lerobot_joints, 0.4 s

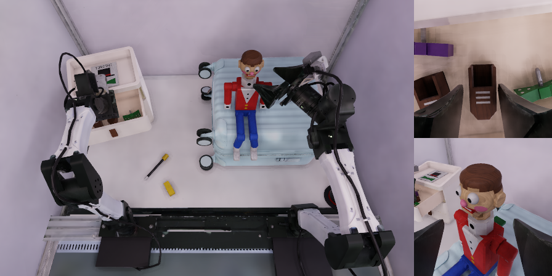R joints 4 58 62 10 -38 9, 314 -173 451, 71 68 20, 69 -72 0, 84. L joints 12 89 77 -39 -1 1, 384 388 199, 63 14 -77, 20 -98 -1, 40. Camera -198 -24 971, 52 4 -85, 1 -100 -4
{"right_j1.pos": 4.5, "right_j2.pos": 58.0, "right_j3.pos": 61.9, "right_j4.pos": 10.0, "right_j5.pos": -38.1, "right_j6.pos": 8.6, "right_grip.pos": 99, "left_j1.pos": 11.6, "left_j2.pos": 88.6, "left_j3.pos": 77.1, "left_j4.pos": -39.1, "left_j5.pos": -0.9, "left_j6.pos": 0.8, "left_grip.pos": 47}

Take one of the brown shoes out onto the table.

{"right_j1.pos": 4.5, "right_j2.pos": 58.0, "right_j3.pos": 61.9, "right_j4.pos": 10.0, "right_j5.pos": -38.1, "right_j6.pos": 8.6, "right_grip.pos": 100, "left_j1.pos": 11.6, "left_j2.pos": 89.7, "left_j3.pos": 76.3, "left_j4.pos": -36.9, "left_j5.pos": -0.9, "left_j6.pos": 0.9, "left_grip.pos": 47}
